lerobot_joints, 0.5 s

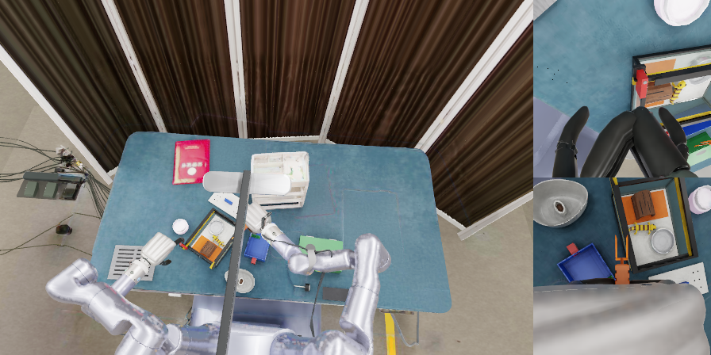R joints 69 -84 23 -106 -22 46 -66, 393 49 163, -14 32 -94, 67 73 15, 14, tips -11 99 107, -31 109 139, -31 74 86, -43 74 67, -58 71 57. L joints -32 -75 32 -86 83 91 12, 293 308 103, 0 -48 -88, 84 -48 26, 75, tips 26 82 133, 44 142 146, 34 77 77, 47 83 63, 62 81 51. Camera 10 -39 1320, 45 3 -89, 8 -100 1
{"right_j1.pos": 69.3, "right_j2.pos": -84.2, "right_j3.pos": 23.2, "right_j4.pos": -105.5, "right_j5.pos": -22.3, "right_j6.pos": 45.8, "right_j7.pos": -66.0, "right_grip.pos": 14, "right_thumb_x.pos": -11.3, "right_thumb_y.pos": 99.0, "right_thumb_z.pos": 106.9, "right_index_x.pos": -30.9, "right_index_y.pos": 109.4, "right_index_z.pos": 138.8, "right_middle_x.pos": -31.1, "right_middle_y.pos": 74.0, "right_middle_z.pos": 86.0, "right_ring_x.pos": -42.6, "right_ring_y.pos": 74.3, "right_ring_z.pos": 67.0, "right_little_x.pos": -58.4, "right_little_y.pos": 71.2, "right_little_z.pos": 57.2, "left_j1.pos": -32.4, "left_j2.pos": -75.4, "left_j3.pos": 31.8, "left_j4.pos": -86.4, "left_j5.pos": 82.9, "left_j6.pos": 90.9, "left_j7.pos": 11.8, "left_grip.pos": 80, "left_thumb_x.pos": 25.9, "left_thumb_y.pos": 81.8, "left_thumb_z.pos": 133.0, "left_index_x.pos": 44.0, "left_index_y.pos": 141.9, "left_index_z.pos": 145.5, "left_middle_x.pos": 33.7, "left_middle_y.pos": 76.9, "left_middle_z.pos": 77.0, "left_ring_x.pos": 46.7, "left_ring_y.pos": 83.4, "left_ring_z.pos": 62.6, "left_little_x.pos": 61.6, "left_little_y.pos": 81.0, "left_little_z.pos": 51.5}

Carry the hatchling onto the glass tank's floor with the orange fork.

{"right_j1.pos": 55.1, "right_j2.pos": -80.8, "right_j3.pos": 18.6, "right_j4.pos": -117.7, "right_j5.pos": -35.8, "right_j6.pos": 54.3, "right_j7.pos": -63.5, "right_grip.pos": 0, "right_thumb_x.pos": -11.3, "right_thumb_y.pos": 99.0, "right_thumb_z.pos": 107.1, "right_index_x.pos": -30.7, "right_index_y.pos": 108.5, "right_index_z.pos": 138.4, "right_middle_x.pos": -31.1, "right_middle_y.pos": 74.0, "right_middle_z.pos": 86.0, "right_ring_x.pos": -42.6, "right_ring_y.pos": 74.3, "right_ring_z.pos": 67.0, "right_little_x.pos": -58.4, "right_little_y.pos": 71.2, "right_little_z.pos": 57.2, "left_j1.pos": -32.1, "left_j2.pos": -78.6, "left_j3.pos": 30.8, "left_j4.pos": -84.5, "left_j5.pos": 81.7, "left_j6.pos": 89.9, "left_j7.pos": 12.8, "left_grip.pos": 85, "left_thumb_x.pos": 25.7, "left_thumb_y.pos": 82.5, "left_thumb_z.pos": 132.5, "left_index_x.pos": 44.1, "left_index_y.pos": 141.1, "left_index_z.pos": 145.5, "left_middle_x.pos": 33.7, "left_middle_y.pos": 76.9, "left_middle_z.pos": 77.0, "left_ring_x.pos": 46.7, "left_ring_y.pos": 83.4, "left_ring_z.pos": 62.6, "left_little_x.pos": 61.6, "left_little_y.pos": 81.0, "left_little_z.pos": 51.5}
